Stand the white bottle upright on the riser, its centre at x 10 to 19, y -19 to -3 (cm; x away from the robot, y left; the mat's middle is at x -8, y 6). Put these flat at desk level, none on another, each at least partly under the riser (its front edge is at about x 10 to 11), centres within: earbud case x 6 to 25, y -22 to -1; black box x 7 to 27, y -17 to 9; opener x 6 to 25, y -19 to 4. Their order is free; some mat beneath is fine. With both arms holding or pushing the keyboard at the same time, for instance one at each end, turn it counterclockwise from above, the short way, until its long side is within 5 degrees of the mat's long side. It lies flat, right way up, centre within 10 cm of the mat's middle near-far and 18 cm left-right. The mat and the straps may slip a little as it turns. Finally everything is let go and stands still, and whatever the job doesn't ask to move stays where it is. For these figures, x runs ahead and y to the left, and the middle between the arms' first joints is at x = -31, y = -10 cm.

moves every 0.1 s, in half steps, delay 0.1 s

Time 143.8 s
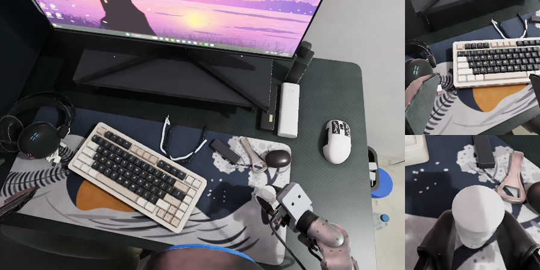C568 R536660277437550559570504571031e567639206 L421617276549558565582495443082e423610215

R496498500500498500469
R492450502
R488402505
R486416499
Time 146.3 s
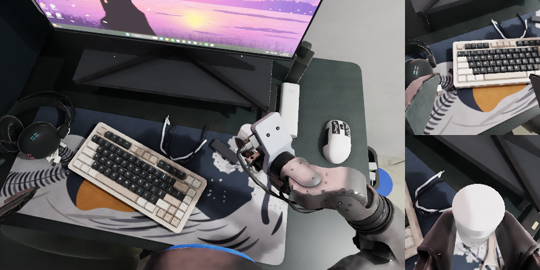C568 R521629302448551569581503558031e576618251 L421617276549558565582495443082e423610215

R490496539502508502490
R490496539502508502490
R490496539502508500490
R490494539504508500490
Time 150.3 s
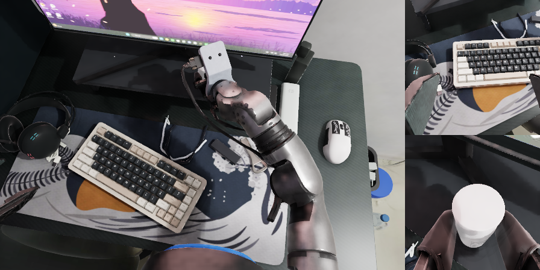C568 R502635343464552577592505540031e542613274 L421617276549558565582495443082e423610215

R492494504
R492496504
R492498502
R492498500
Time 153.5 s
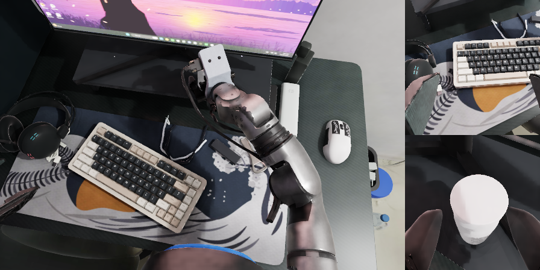C568 R501637343464551578592504539059e541614273 L421617276549558565582495443082e423610215

R494486504
R496488504
R498490504
R496490502
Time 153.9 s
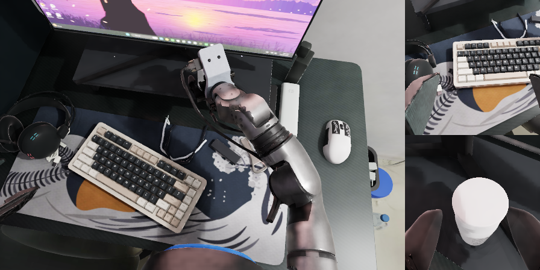C568 R501636343464551578592504539059e542614273 L421617276549558565582495443082e423610215

R496490502
R501488490
R505488480
R506488470
R504486468
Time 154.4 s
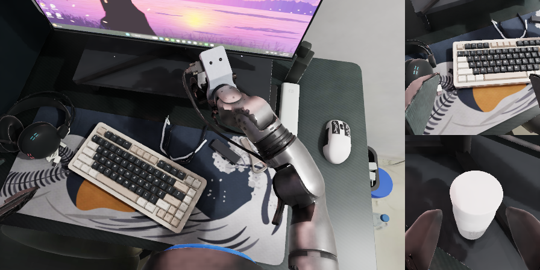C568 R503636341465551579592502539059e544615273 L421617276549558565582495443082e423610215

R506486468
R506486468
R506486468
R506486472
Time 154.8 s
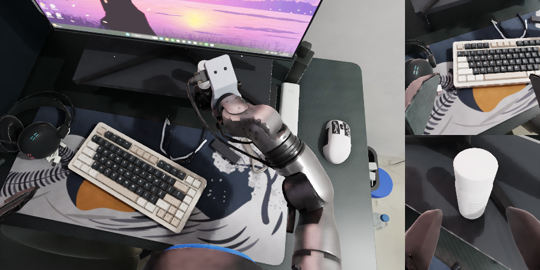C568 R505636336465551579592502539059e548618271 L421617276549558565582495443082e423610215

R510490475500492502500
R513496477500488502500
R517500477498484502500
R514500475498484502500
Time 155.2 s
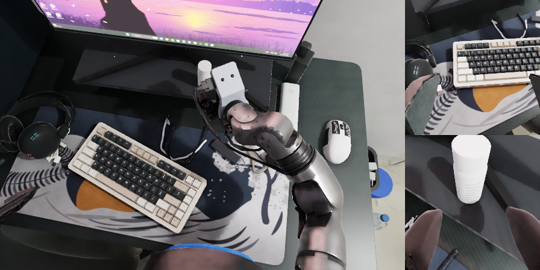C568 R508636331462551577590502543059e554620269 L421617276549558565582495443082e423610215

R514500475498484502500
R509500479500484502500
R511500479500484502500
R515500479500484502500
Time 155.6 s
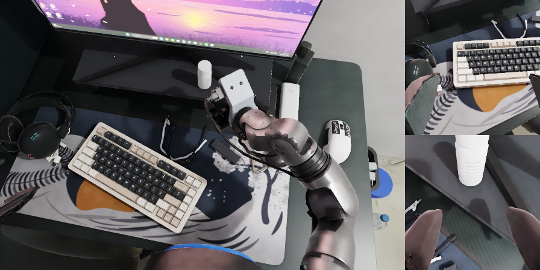C568 R511637327455553572586503551059e559620266 L421617276549558565582495443082e423610215

R519502479500486502500
R517502479500486502500
R517500479500484502500
R515496483502486502500
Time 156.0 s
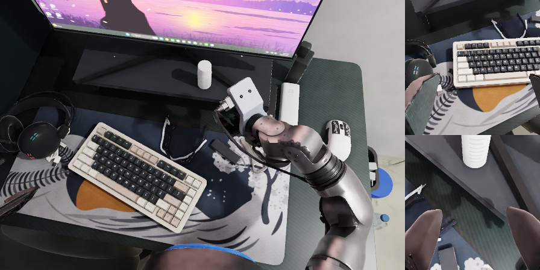C568 R515639322449554566581504559059e565619263 L421617276549558565582495443082e423610215

R517496483502486500500
R517498481500486500500
R521500481500486500500
R519504479500486500500
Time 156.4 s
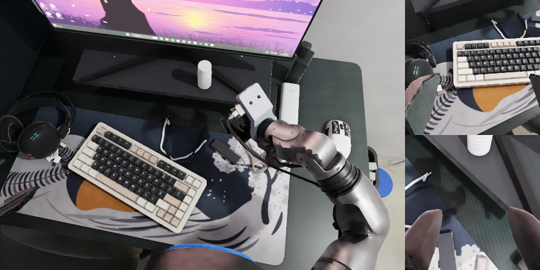C568 R518640319443555561575504566059e569618259 L421617276549558565582495443082e423610215

R519504481500486500500
R515500483502486500500
R517502485502486502500
R521504485500486500500
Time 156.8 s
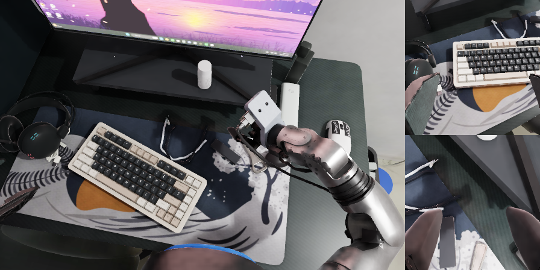C568 R521641314439556555569504572059e573617255 L421617276549558565582495443082e423610215

R523504485500486500500
R523504483500484500500
R525504484502484500500
R519500489502488500500
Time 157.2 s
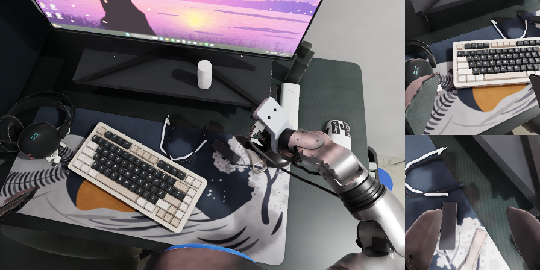C568 R525643311434557548561505579059e576615252 L421617276549558565582495443082e423610215

R521504491502490500500
R524506493500488500500e507506486
R533510492500486498500
R532506496502484498500
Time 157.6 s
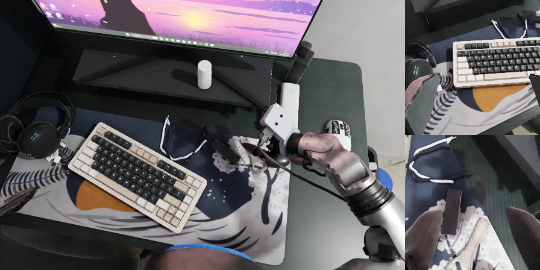C568 R528646307430559541554506584059e578615249 L421617276549558565582495443082e423610215

R530502496504484498500
R532508496504486498506
R534512494502486498506
R534512494500484498500
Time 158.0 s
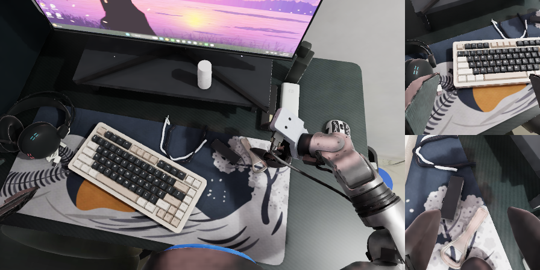C568 R533647306426559534545505589062e579615247 L421617276549558565582495443082e423610215

R534512494500484496500
R534514494500486496500
R532512494502486498500
R532512494500486498500
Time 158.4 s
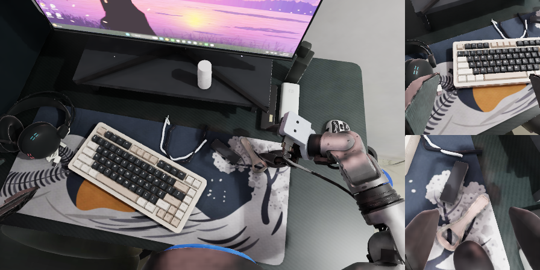C568 R537650304424560526536505593064e579615247 L421617276549558565582495443082e423610215

R528512496500486498500
R526512496500488498500
R524508497502490498500
R522504497502490498500
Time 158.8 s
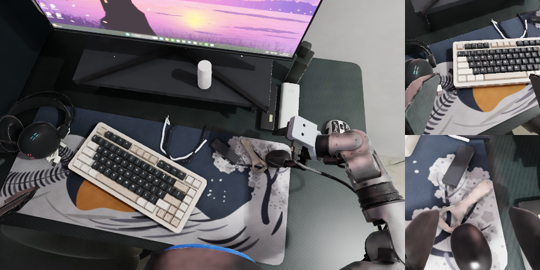C568 R542653302424562518527505596064e578617247 L421617276549558565582495443082e423610215

R518504499502492500500
R516504499502494500507
R516502499502494500507
R516502499502494498500
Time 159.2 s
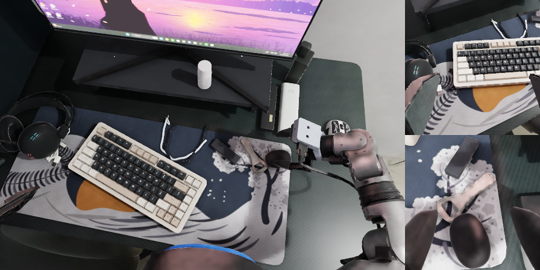C568 R545654301423562514522505598068e578617248 L421617276549558565582495443082e423610215

R516504499500494498500
R514502501502494500500
R512502501502496500500
R512500501502496500500
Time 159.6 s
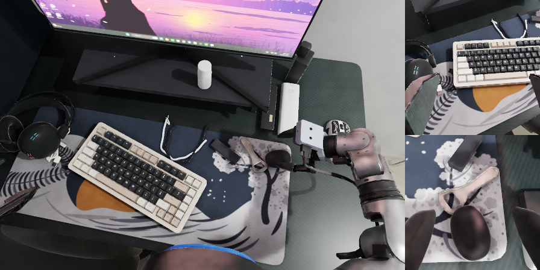C568 R547655301423563511517505598070e577618249 L421617276549558565582495443082e423610215

R512500501500496500500
R512502501500496500500
R514502499500496500500
R514502499502496498500
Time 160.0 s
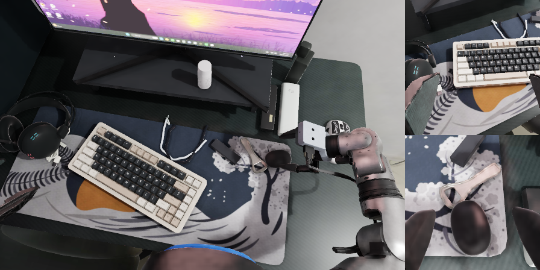C568 R548656300423563508514505599070e577619250 L421617276549558565582495443082e423610215

R512502501502496498500
R510502501
R510502501500496500500e497490510
R510500499e497488510
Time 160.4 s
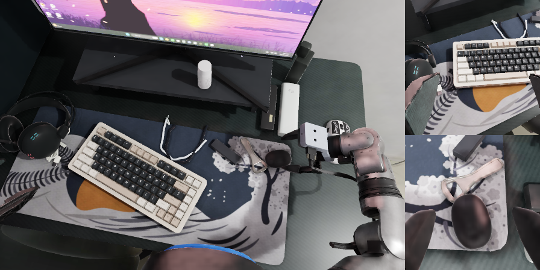C568 R550657300423564506511504599070e576619251 L421617276549558565582495443082e423610215

R508498500
R508500498
R506496502
R504494504
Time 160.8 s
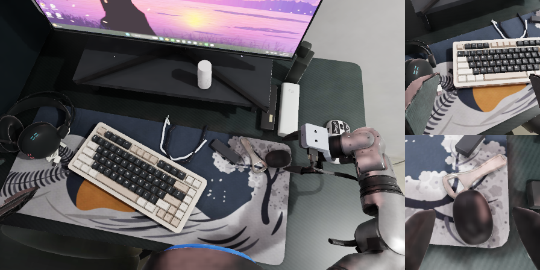C568 R550658299423564504509505599070e576618251 L421617276549558565582495443082e423610215

R504494504
R504494504
R502494504
R502494504
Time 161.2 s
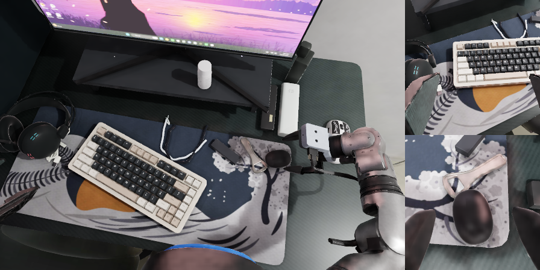C568 R550658299423564504509505599070e576618252 L421617276549558565582495443082e423610215

R502494504
R502496502
hold
hold
hold
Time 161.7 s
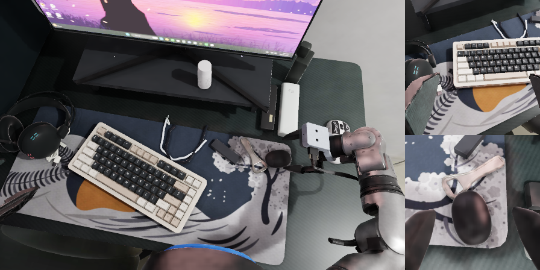C568 R550657300423564505510505599070e575618252 L421617276549558565582495443082e423610215

R500510498502494500500
R496522498500488500500
R496532496500484500500
R500528496500486496500
R504530496500492496500
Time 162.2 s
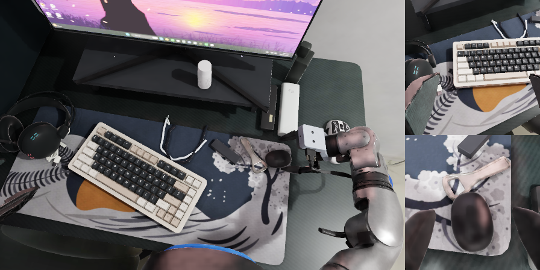C568 R549660299422562500503504600070e573621255 L421617276549558565582495443082e423610215

R504532496
R502534496
R504532496
R504530498
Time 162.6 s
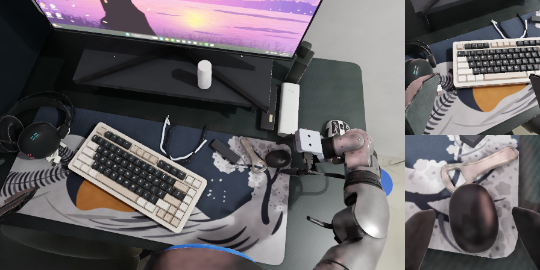C568 R549665299422563499501504600070e569623257 L421617276549558565582495443082e423610215

R502522498
R502512498
R500506498
R500504498498498500460
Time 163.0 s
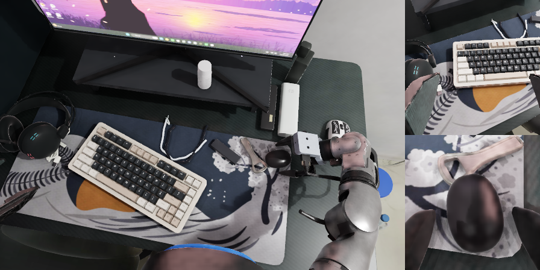C568 R550668299423564499502503600070e567625259 L421617276549558565582495443082e423610215

R498504498498498500460
R498504498498498500460
R498504498498498500460
R498504498498498500460
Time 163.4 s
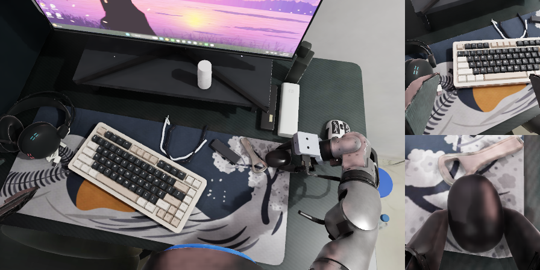C568 R550668299423563499501503600046e567624259 L421617276549558565582495443082e423610215

R498504498498498500460
R498468498
R498434498
R490444497
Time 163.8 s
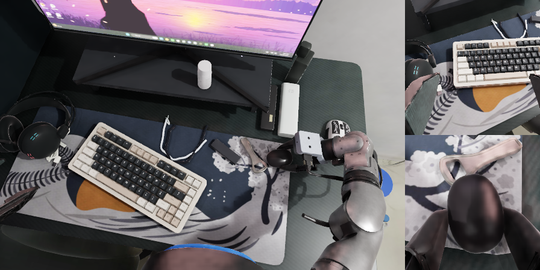C568 R551665299423564499502503600046e569623258 L421617276549558565582495443082e423610215

R480478497
R490498499
hold
hold
